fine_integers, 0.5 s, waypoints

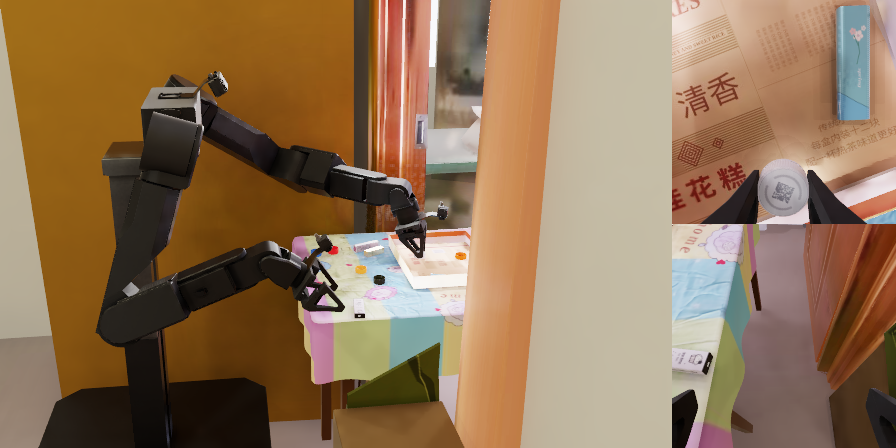R 332 -265 102, 83 1 -56, 1 -100 0, 99. L 598 74 54, 33 -12 -94, -35 -94 0, 28. Camera 150 -1693 791, 12 93 -34, 99 -13 0
33175,-26464,10155,-27698,-194,-14703,9942,59840,7413,5359,29822,-5443,5358,2807

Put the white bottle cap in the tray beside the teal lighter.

33174,-26456,10141,-27694,-201,-14700,9942,60629,8530,3330,29905,-5145,5309,1764
